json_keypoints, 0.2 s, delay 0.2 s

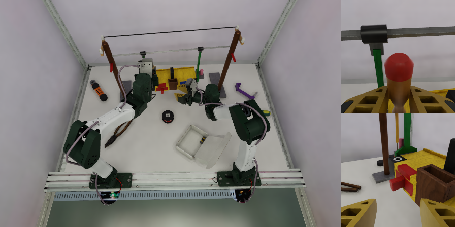R 404 -26 164, 41 91 -6, 91 -41 -1, 41. L 452 111 293, 99 -4 -10, -4 -100 0, 19. Camera -172 10 950, 50 0 -87, -1 -100 -1
{"right": {"points": [355.6, -135.7, 171.8, 376.6, -13.9, 164.8, 432.1, -38.7, 164.2]}, "left": {"points": [333.0, 116.2, 304.2, 451.5, 91.7, 292.6, 453.2, 130.6, 292.7]}}

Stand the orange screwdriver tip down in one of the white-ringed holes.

{"right": {"points": [355.9, -135.9, 172.0, 376.5, -14.0, 164.9, 432.2, -38.7, 164.3]}, "left": {"points": [333.0, 116.7, 297.2, 451.8, 100.6, 286.4, 452.8, 120.6, 286.3]}}
